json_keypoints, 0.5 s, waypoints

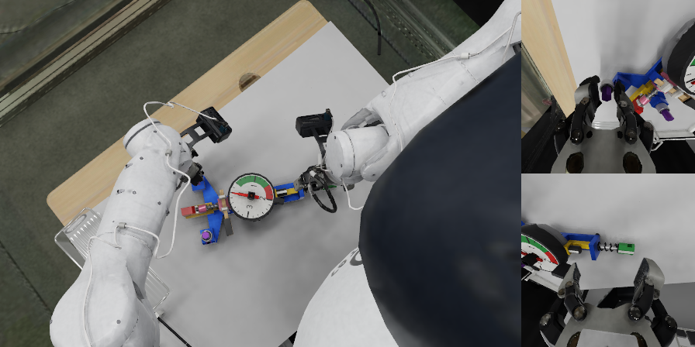R 240 -117 81, 9 16 -98, -45 -87 -18, 100. L 440 72 62, 1 -14 -99, -100 -3 -1, 24. Camera 189 84 1082, 14 -12 -98, -63 -78 0
{"right": {"points": [230.2, -135.8, 199.1, 267.5, -64.3, 91.8, 213.5, -169.4, 70.3]}, "left": {"points": [438.8, 88.5, 180.4, 418.5, 70.9, 61.4, 462.1, 72.1, 61.8]}}

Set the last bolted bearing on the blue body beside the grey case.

{"right": {"points": [230.2, -135.5, 198.4, 267.9, -64.4, 91.1, 213.7, -169.4, 69.7]}, "left": {"points": [434.3, 88.9, 174.8, 425.2, 71.6, 56.0, 445.2, 72.1, 56.1]}}
